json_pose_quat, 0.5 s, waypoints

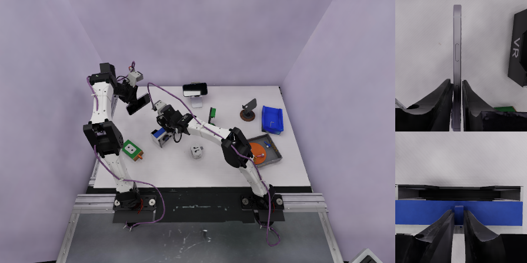R 376 178 105, 53 55 -65, 72 -69 0, 10. L 472 327 205, 46 -44 -78, -67 -74 2, 10. Camera -173 11 951, 52 -1 -85, -1 -100 0
{"right": {"position": [0.376, 0.178, 0.105], "rotation": [0.165, -0.834, -0.358, -0.386], "gripper": 0.010}, "left": {"position": [0.472, 0.327, 0.205], "rotation": [0.130, 0.881, -0.334, 0.308], "gripper": 0.010}}

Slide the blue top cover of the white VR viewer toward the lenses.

{"right": {"position": [0.360, 0.160, 0.103], "rotation": [0.159, -0.837, -0.363, -0.378], "gripper": 0.000}, "left": {"position": [0.471, 0.328, 0.205], "rotation": [0.132, 0.881, -0.335, 0.306], "gripper": 0.000}}
